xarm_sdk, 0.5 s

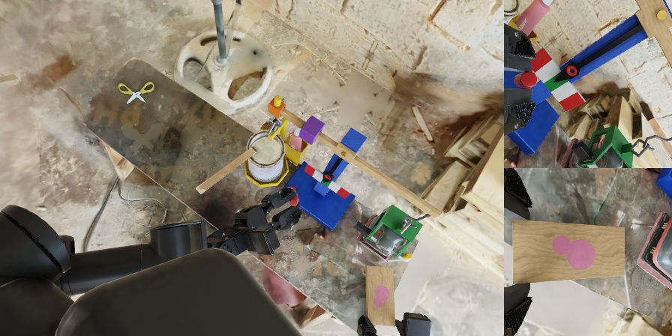R 301 -297 18, 44 25 -86, 50 -87 0, 72. L 386 62 192, 88 -30 -38, -46 -77 -45, 19. Camera 148 18 995, 29 21 -93, 58 -81 0
right.set_servo_cartesian([300.6, -296.8, 18.0, -179.9, -30.2, 29.7])
right.set_gripper_position(741)
left.set_servo_cartesian([386.1, 61.8, 192.1, -130.6, -54.0, -73.9])
left.set_gripper_position(197)

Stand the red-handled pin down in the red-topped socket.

right.set_servo_cartesian([300.5, -296.6, 18.0, -179.8, -30.2, 29.7])
right.set_gripper_position(320)
left.set_servo_cartesian([408.3, 72.9, 172.1, -154.4, -54.8, -37.0])
left.set_gripper_position(0)
